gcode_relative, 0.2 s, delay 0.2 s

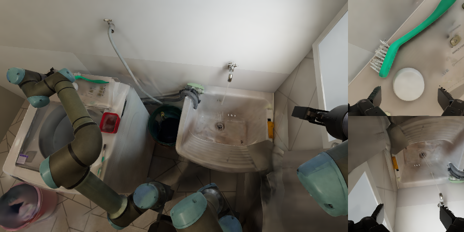R 387 -264 1038, 46 3 -89, -1 100 3, 87. L 412 895 649, 40 6 -91, -57 -77 -30, 87. Camera 98 -8 1525, 34 22 -92, 33 -94 -10

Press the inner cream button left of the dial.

T1 G91 G1 X0.0 Y0.0 Z0.0 A0.0 B0.0 C0.0 S87.6
T2 G91 G1 X-7.6 Y18.7 Z3.8 A7.6 B3.7 C-5.9 S28.6
